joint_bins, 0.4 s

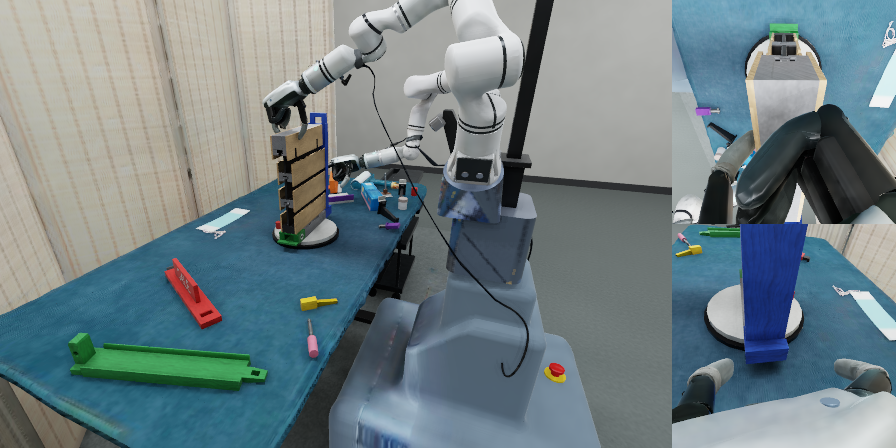R joints 50 -84 -14 -75 -50 68 38, 479 -235 117, 24 85 -46, 97 -20 14, 89, tips -5 72 142, -12 149 152, -15 87 76, -34 79 72, -51 80 66. L joints -162 -77 66 -99 3 4 -37, 474 60 329, 2 -26 -97, 100 3 1, 50, tips 4 86 131, 20 131 151, 21 87 84, 37 78 73, 54 80 67. Camera 1 906 486, 34 -85 -40, -93 -37 -1

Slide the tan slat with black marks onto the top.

128 128 128 128 128 128 128 226 128 128 128 128 128 128 128 128 128 128 128 128 128 128 128 124 122 128 135 125 120 125 0 128 128 128 128 128 128 128 128 128 128 128 128 128 128 128
